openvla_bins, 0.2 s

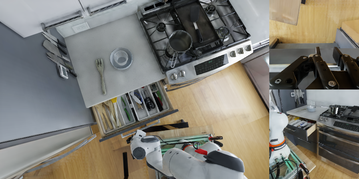R 0 370 1061, -5 4 100, -93 36 -7, 30. Camera 1017, -1 -18 -98

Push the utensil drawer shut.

126 123 129 128 128 128 88
